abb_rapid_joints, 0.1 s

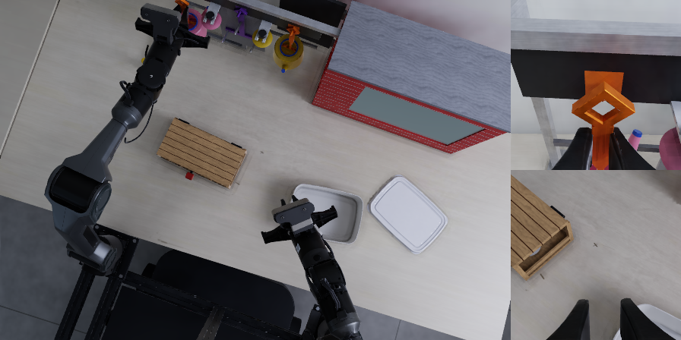R joints 40 70 -41 0 22 0, 255 -86 198, 54 45 -71, 64 -77 0, 20. L joints -5 111 -82 -76 -9 73, 576 285 240, 92 7 -37, 8 -100 0, 12. Camera 180 -35 1232, 12 4 -99, 34 -94 0
T_ROB_R: MoveAbsJ [40.4,69.8,-41.3,0.5,21.6,0.1], vmax, fine, tool0;
T_ROB_R: g_MoveTo 19.6;
T_ROB_L: MoveAbsJ [-5.2,111.3,-82.2,-76.4,-8.6,72.7], vmax, fine, tool0;
T_ROB_L: g_MoveTo 11.6;

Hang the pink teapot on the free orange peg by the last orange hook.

T_ROB_R: g_MoveTo 20.4;
T_ROB_L: MoveAbsJ [-5.0,113.5,-84.8,-78.1,-8.5,74.9], vmax, fine, tool0;
T_ROB_L: g_MoveTo 0.0;
